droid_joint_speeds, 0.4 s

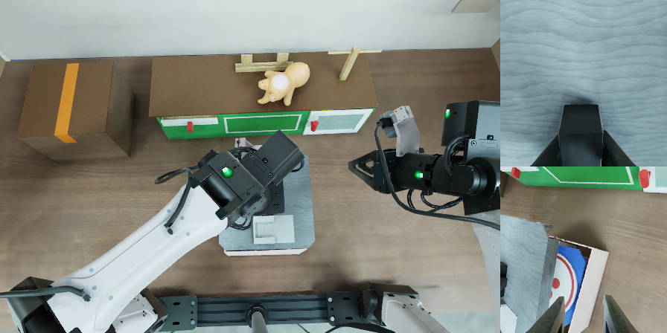R joints -6 67 72 -70 -33 -8, 259 -184 270, 40 50 -77, 25 -86 -44, 21. L joints -50 89 82 -67 2 -48, 216 -4 200, 15 -21 -97, -2 -98 21, 20. Camera 68 28 791, 35 -1 -94, -3 -100 0

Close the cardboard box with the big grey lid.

[-0.20, -0.18, -0.16, -0.01, 0.17, -0.52, 0.76, -0.04, 0.38, 0.37, -0.40, -0.03, -0.03, 0.91]
